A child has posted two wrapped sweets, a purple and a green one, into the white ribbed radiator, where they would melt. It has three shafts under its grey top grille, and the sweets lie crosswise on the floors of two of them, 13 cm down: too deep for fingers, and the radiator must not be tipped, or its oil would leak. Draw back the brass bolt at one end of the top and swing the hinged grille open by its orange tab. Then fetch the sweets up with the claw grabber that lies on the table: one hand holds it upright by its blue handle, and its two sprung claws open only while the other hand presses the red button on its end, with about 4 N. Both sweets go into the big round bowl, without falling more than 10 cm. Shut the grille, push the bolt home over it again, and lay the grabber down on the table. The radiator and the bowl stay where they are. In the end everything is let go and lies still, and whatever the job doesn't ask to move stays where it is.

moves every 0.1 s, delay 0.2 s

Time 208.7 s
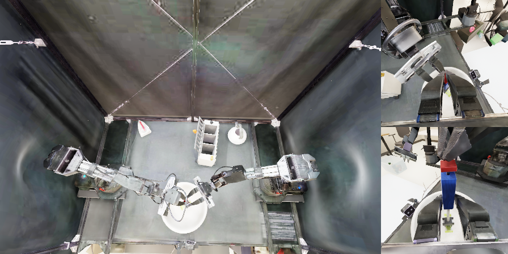C564 R500732261417526451449501586022 L502712261580555477472501404000

L499513502
L500512502
L500511502
L500508502
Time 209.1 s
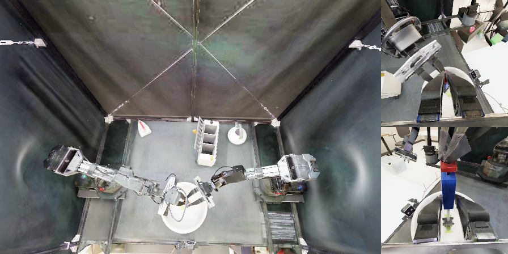C564 R500731261417526451449501586022 L502713261580555477472501404000

L499506502
L499505501
L499504501
L500503501
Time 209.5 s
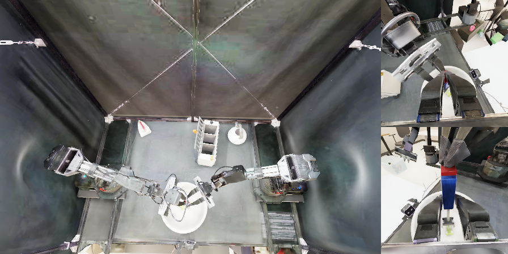C564 R500732261417526451449501586022 L502714261580556477472500404000

L500503501
R500498500 L500499501
R500497500 L500495501
R500494500 L499486501
R500491500 L499475501
R499485500 L489467504
R499481501 L480460507500500497500
R498483501 L484468506500500496500
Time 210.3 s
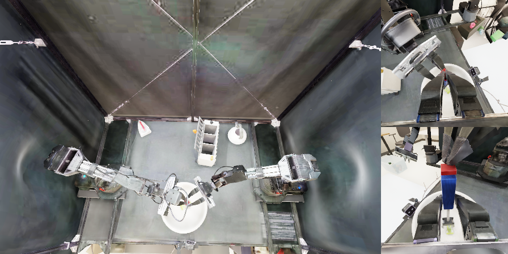C564 R500731261417527451449502586022 L501712262578559478473500404000

R499478506 L481470510500499496500
R501471511501502500490 L476473516500498496500
R500475512 L480478514499498496500
R502475519502504501490 L488484518499496497500
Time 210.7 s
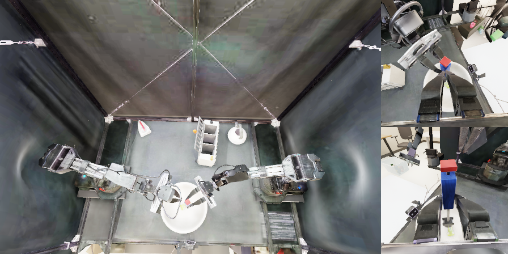C564 R501722260418526450448503586022 L492704265578559479474501404000

R504474523501505500490 L494489521500495498500
R505467529501507500490 L495490525500494498500
R502476522502505500490 L497490517500496497500
R503479525502506501490 L502490518500495497500
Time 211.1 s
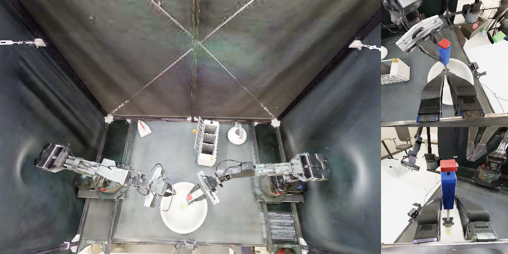C564 R503714265416525452451503587022 L489703270579559482478500402000

R505480529502508500490 L507490521500494497500
R508475536501511500490 L510491528500493497500
R505480531502509500490 L509490522500494497500
R505481530502509501490 L510488522500494497500
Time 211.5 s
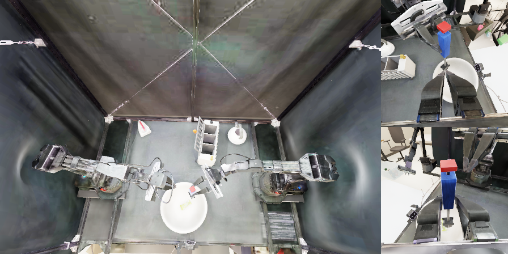C564 R507705274412526459458503591022 L489703279580559488485500401000

R506481533501510500490 L512486523500494496500
R508478538501511500490 L515484528500492496500
R504482533501509500490 L512484522500494496500
R505487534502509500490 L513484523500494496500
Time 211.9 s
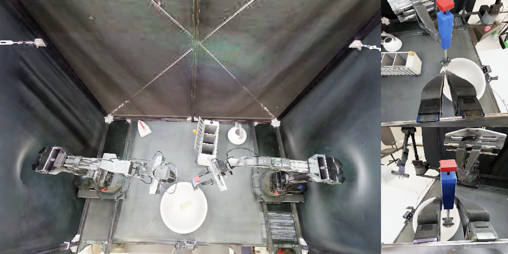C564 R510699281409526466466502594022 L491703285580560494492500400000

R507489537501510500490 L515484527501493496500
R509487543501511500490 L517484533501492496500
R505491535500509500490 L513485524501494496500
R505496534500509500490 L514484525501494495500
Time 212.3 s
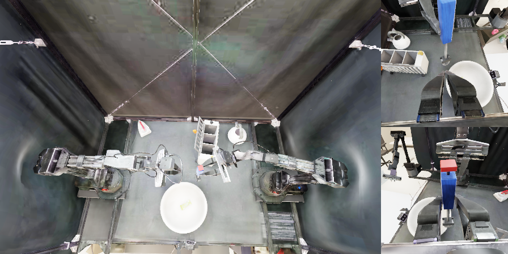C564 R515693293406526476476501597022 L495703295580560502502500400000

R507500538500509500490 L516484528501494495500
R510501546500511500490 L519484535501492496500
R507505538500509499490 L515484529501494496500
R508508537499509498490 L515484527501495496500
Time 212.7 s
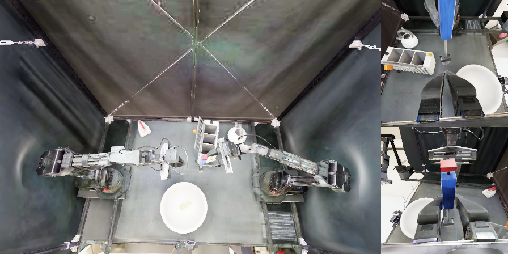C564 R518690304404525485484500599022 L500703305580560508510501400000

R509509539499509498490 L516484530501494496500
R511510547499510498490 L517484536501492495500
R508509539498509499490 L514484528501494495500
R508509538498509499490 L515483528501494495500
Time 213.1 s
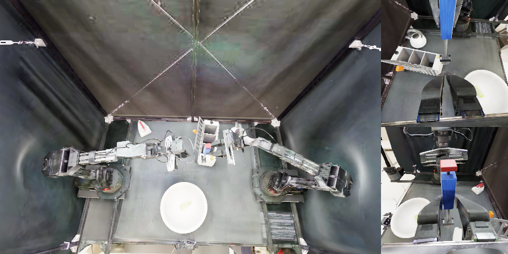C564 R522690316403525493493499600022 L504704315578561514517501401000

R509510540498509499490 L516483531501494496500
R511511546498510498490 L518483536501492496500
R508512539497509498490 L514483529502494496500
R507513539497508498490 L513483528502494495500
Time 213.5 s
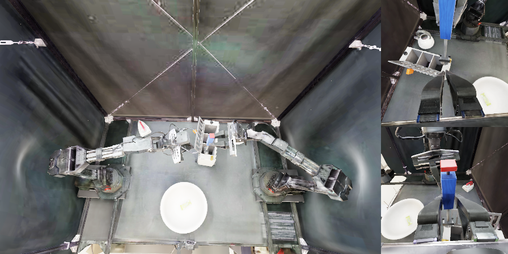C564 R527690327403524502502499600022 L509704325577560520524500403000

R506512539498508498490 L514481529502494495500
R507512541498508499490 L514482530502494495500
R505510536498507499490 L511481524502495495500
R502510530498505499490 L508481519502496496500
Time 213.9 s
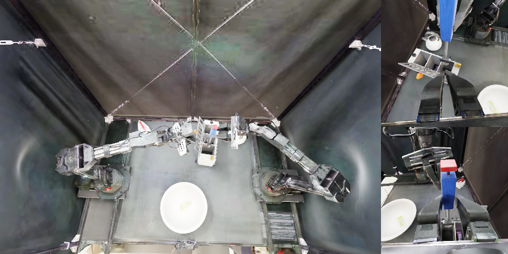C564 R530692337404525509509500600022 L513704334576560525531501405000

R501510526499504500490 L508481516502497496500
R500510523 L506480515502497496500
R500510522498503500490 L505481513502498495500
R500511520497503499490 L505480511502498495500
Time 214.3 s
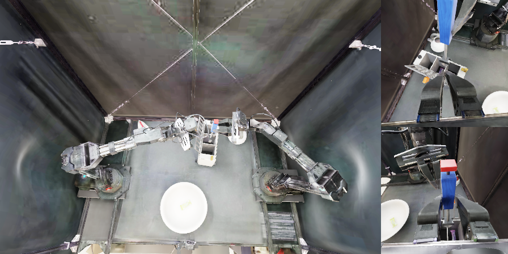C564 R532693343404524512512499599022 L515704340574561528535501406000

R500510519498503499490 L505481510502498495500
R499507516498502499490 L504480507502499496500
R499508516 L503480507502499496500
R499508516 L503480508502499495500
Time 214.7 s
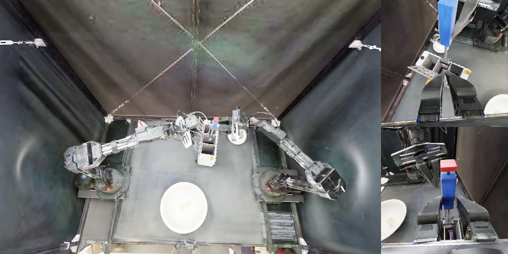C564 R532695346404525512512500599022 L516704342574560529536501407000

R499509516498503499490 L503480508502499495500
R498507514 L503480506502499495500
R498505512 L502480504502499495500
R498505511 L502480502502500495500
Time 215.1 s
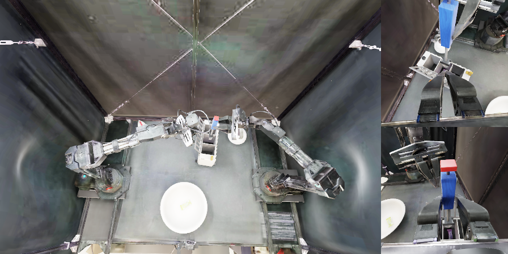C564 R532696348404525512512500599022 L516704344574561530537501407000

R498505511 L502479502502500495500
R498505511 L502479502502500495500
R499504508 L501483502502500497500
R500502506 L499488501
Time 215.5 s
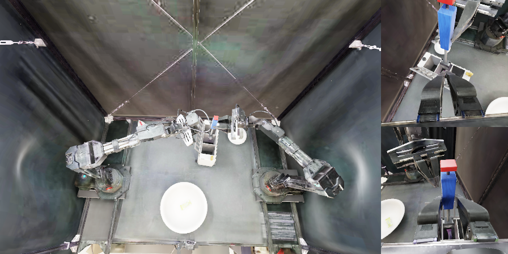C564 R532697349404526512513501599022 L517703344574559530537500407000

R500500503 L499492500
L499495500
L499498500
hold
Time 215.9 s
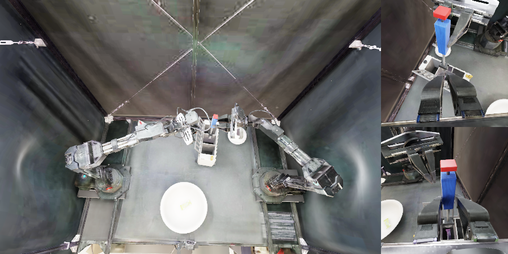C564 R532697350404526514514501599022 L517700345576557531538501407000

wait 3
R501502500 L501500500
R501504500 L502499501
R501508501 L504497502
R503514501 L506497503
